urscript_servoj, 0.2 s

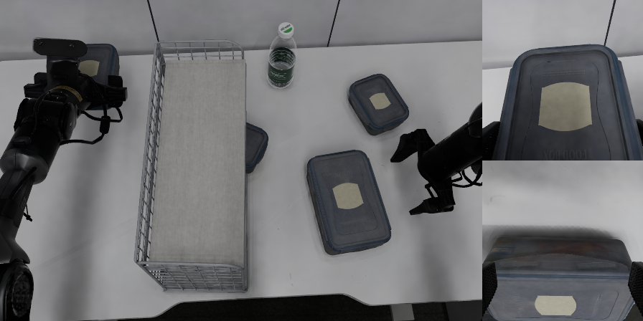R joints -7 107 -72 19 67 64, 335 -290 107, -5 32 -95, -99 -17 -1, 99. L joints -5 101 -77 10 22 -8, 507 295 208, 73 2 -68, -3 -100 -6, 94. Camera 20 30 937, 41 -1 -91, -3 -100 0
servoj([-0.1288, 1.8757, -1.2648, 0.3254, 1.1713, 1.1084]) # right
rq_move(1) # right
servoj([-0.0906, 1.7562, -1.3451, 0.1780, 0.3815, -0.1350]) # left
rq_move(14) # left

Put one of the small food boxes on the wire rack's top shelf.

rq_move(0) # right
servoj([-0.1764, 1.6523, -1.4611, 0.2920, 0.5504, -0.2556]) # left
rq_move(50) # left
